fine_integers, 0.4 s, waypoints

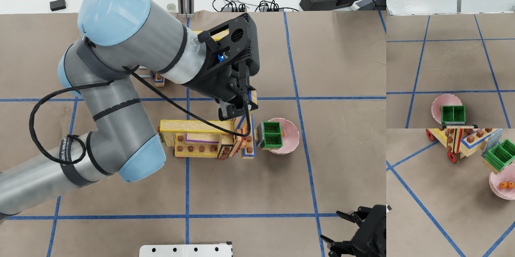R 169 -340 197, 32 25 -91, 74 -66 8, 64. L 411 -138 366, 0 -68 -73, -100 2 -2, 32. Camera 186 -21 805, 35 -1 -94, -2 -100 0
16920,-33992,19702,-27159,-12435,-6160,6423,41051,-13786,36619,17541,-18123,7154,3209

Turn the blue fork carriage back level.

15563,-34776,20365,-27533,-11170,-4811,6335,41289,-7152,36684,17536,-18125,7172,21
